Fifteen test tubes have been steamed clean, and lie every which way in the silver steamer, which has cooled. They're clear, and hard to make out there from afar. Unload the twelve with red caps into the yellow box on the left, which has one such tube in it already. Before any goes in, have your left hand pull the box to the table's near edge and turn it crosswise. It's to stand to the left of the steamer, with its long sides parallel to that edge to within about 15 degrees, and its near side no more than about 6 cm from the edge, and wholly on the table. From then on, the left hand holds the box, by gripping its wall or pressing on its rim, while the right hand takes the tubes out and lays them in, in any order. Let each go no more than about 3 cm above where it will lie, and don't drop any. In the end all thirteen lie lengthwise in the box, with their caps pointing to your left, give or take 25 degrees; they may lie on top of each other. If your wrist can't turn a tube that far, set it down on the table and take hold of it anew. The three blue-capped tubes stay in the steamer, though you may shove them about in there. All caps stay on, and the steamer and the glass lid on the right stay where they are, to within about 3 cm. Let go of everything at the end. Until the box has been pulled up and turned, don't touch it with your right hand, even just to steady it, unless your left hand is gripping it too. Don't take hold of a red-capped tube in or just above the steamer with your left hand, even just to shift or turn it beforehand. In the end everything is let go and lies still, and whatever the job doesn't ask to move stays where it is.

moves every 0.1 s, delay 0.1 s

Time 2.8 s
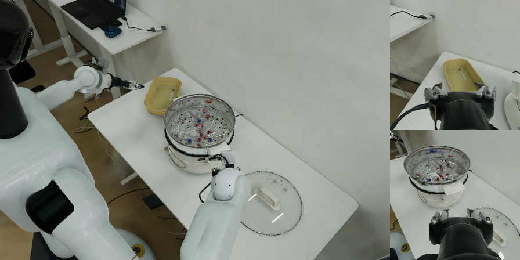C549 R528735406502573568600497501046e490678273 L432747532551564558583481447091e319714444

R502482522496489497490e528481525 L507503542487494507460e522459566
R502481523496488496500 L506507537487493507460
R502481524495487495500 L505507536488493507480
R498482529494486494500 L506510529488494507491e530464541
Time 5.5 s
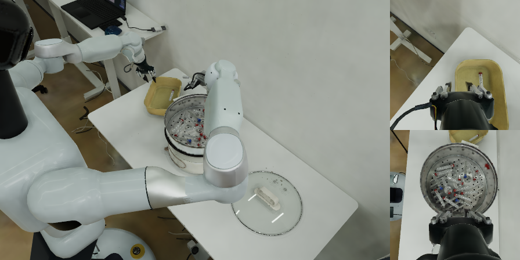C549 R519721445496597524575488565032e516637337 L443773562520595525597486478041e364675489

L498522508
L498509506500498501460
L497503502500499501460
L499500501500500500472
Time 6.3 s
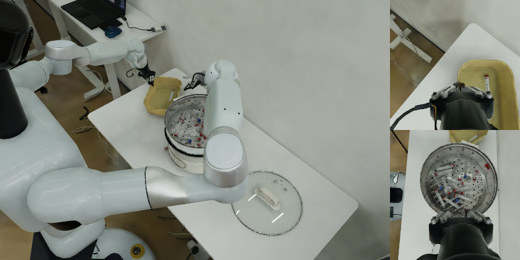C549 R519721445496597524575488565032e516637337 L443781565518595525597487480004e372676488

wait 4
L498500498
L497500495500498500498
L495500489500497500498
L495501484500496500498
L491501477499495499498
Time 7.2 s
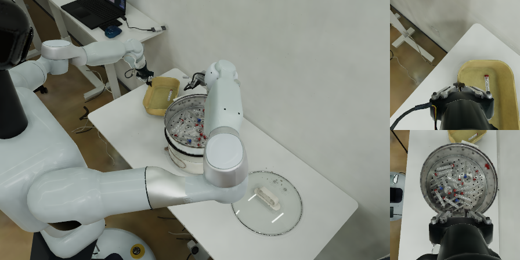C549 R519721445496597524575488565032e516637337 L441780563516595526598488484004e367675489

L488501471499493499498e467495502
L484501465499491500498e463495501
L483501461500491500498
L482501455500490499498
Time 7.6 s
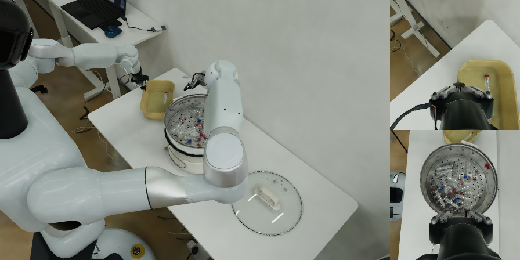C549 R519721445496597524575488565032e516637337 L434780554513595528599487498004e354674489

L479501452499489500498
L480501450499489500498
L481501451499489499498e468506490
L480501450499489499498e470507489
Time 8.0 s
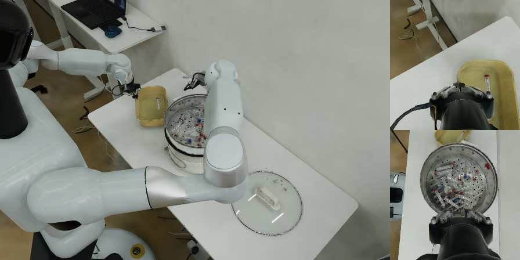C549 R519721445496597524575488565032e516637337 L424780537507595530598487517004e340673487

L480501450499488499498
L481501450499488500498
L481500450499488500498
L482500450499488499498e481505490
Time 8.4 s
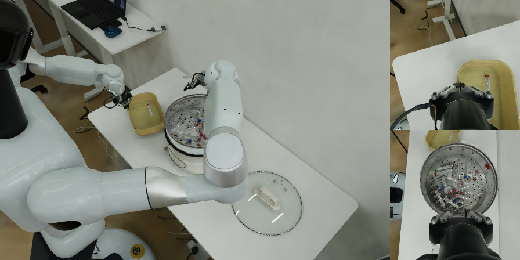C549 R519721445496597524575488565032e516637337 L415780520501595531592487536004e330674484

L481501451499489499498e482508489
L484501456499490499498
L485500459499490500498
L488500465499492500498
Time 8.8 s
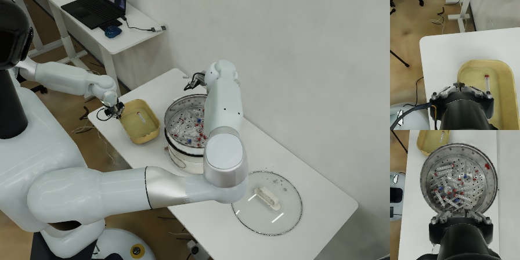C549 R519721445496597524575488565032e516637337 L408780503496595531584486552004e324676480

L491500470499494500498
L493500480499496500498e494509493
L496500487500498500498e494510493
L499501490
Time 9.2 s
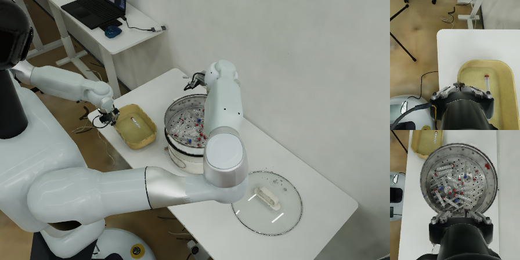C549 R519721445496597524575488565032e516637337 L403780494493595530579487560004e321678478

L500501489499498499498
L498500486499497500498
L496500483499496500498
L497501483499497499498
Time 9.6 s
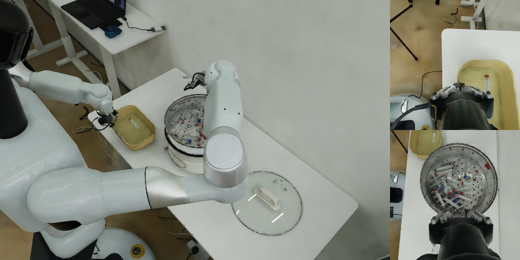C549 R519721445496597524575488565032e516637337 L402780491491595530577487563004e319683475

L498501489500498499498
L500500493
L501501495
L501500497
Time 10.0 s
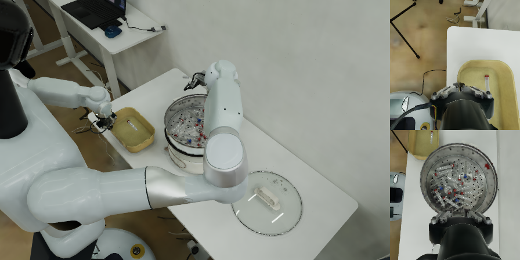C549 R519721445496597524575488565032e516637337 L401780488491595530575487565004e317689470

L501500497
L501500497
L501500498
L501500498
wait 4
